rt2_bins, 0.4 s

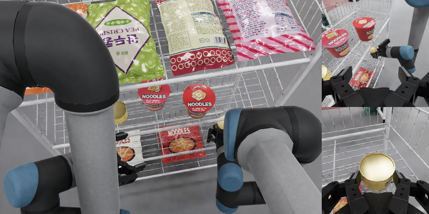R 546 -218 -509, 79 -25 -56, -30 -95 0, 58. L 396 125 -163, 31 -76 -56, -92 -38 0, 85. Camera 129 101 594, 44 -8 -89, -17 -99 0

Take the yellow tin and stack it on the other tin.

0 122 131 142 128 128 128 200 119 137 130 128 129 89 0
